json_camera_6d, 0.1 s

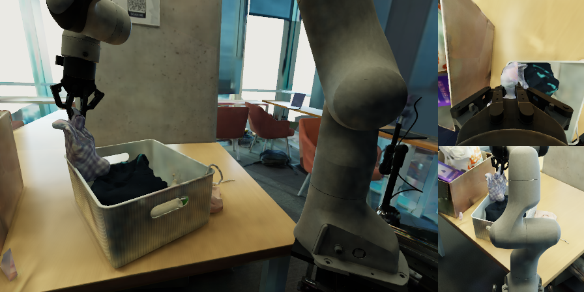R -402 -84 646, -18 97 19, 72 0 69, 13. Camera 415, 5 -95 -30
{"arm": {"position": [-0.402, -0.084, 0.646], "rotation": [-0.667, -0.261, 0.698, 0.723, 0.000, 0.691], "gripper": 0.013}}

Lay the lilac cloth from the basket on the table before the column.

{"arm": {"position": [-0.399, -0.137, 0.637], "rotation": [-0.666, -0.259, 0.699, 0.725, -0.004, 0.689], "gripper": 0.000}}
